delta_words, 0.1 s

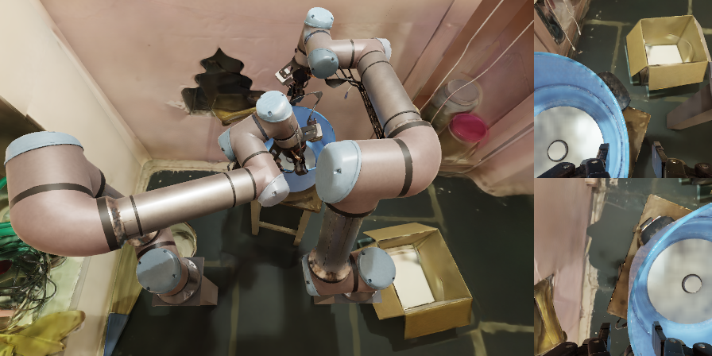R 102 786 746, -17 98 -2, 10 0 -100, 43. L 126 784 458, 34 94 4, 10 0 -99, 44. Camera 1049, 1 89 46, 100 -1 0

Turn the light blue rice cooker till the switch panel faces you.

R left 1 down 45 away 1 close 10 L down 47 away 2 close 12
